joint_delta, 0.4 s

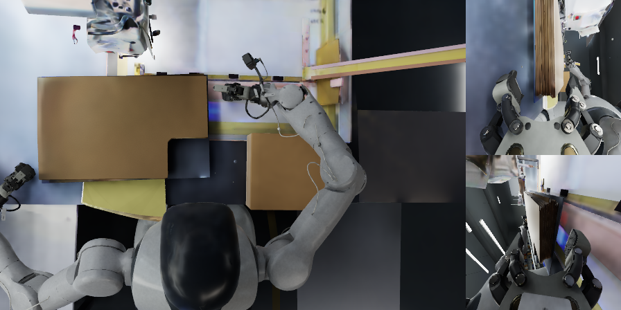R joints -161 54 131 -73 93 -27 44, 515 -71 79, 16 93 -32, 4 -33 -94, 86. L joints 121 -45 -137 -70 -47 -26 -87, 256 538 60, 73 -64 -23, 1 -32 95, 87. Camera 270 -10 1417, 2 -8 -100, 0 -100 8

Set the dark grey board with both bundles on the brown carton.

R475578479537538481469499 L501556586488464470539499
